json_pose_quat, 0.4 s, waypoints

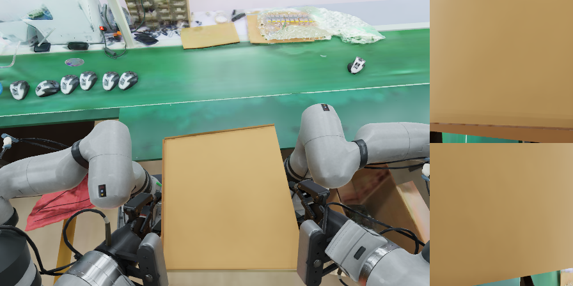R -155 -149 414, 68 32 -66, 70 1 72, 72. L -151 153 408, 65 -40 -65, -70 1 -71, 72. Camera -259 38 965, 43 -4 -90, -9 -100 0
{"right": {"position": [-0.155, -0.149, 0.414], "rotation": [0.169, 0.596, 0.689, 0.376], "gripper": 0.072}, "left": {"position": [-0.151, 0.153, 0.408], "rotation": [0.136, -0.581, 0.697, -0.397], "gripper": 0.072}}

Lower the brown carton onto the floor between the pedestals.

{"right": {"position": [-0.188, -0.111, 0.357], "rotation": [0.128, 0.583, 0.701, 0.391], "gripper": 0.071}, "left": {"position": [-0.183, 0.108, 0.352], "rotation": [0.108, -0.573, 0.702, -0.408]}}
